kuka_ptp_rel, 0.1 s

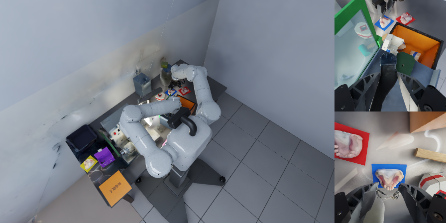R joints -163 52 97 -56 -48 -37 -22, 508 -468 74, 17 0 -99, -1 100 0, 45. L joints -12 -100 19 -99 -146 17 53, 296 -245 173, 31 -38 -87, -78 -63 0, 33. Camera -181 348 1260, 38 -41 -83, -72 -69 1

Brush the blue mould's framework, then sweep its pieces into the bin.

R: PTP_REL {A1 0.01, A2 0.09, A3 -0.16, A4 0.00, A5 0.14, A6 0.06, A7 -0.07}
R: GRIP(33.5)
L: PTP_REL {A1 -0.08, A2 -0.61, A3 -0.33, A4 0.80, A5 -0.06, A6 0.36, A7 0.05}
L: GRIP(23.0)
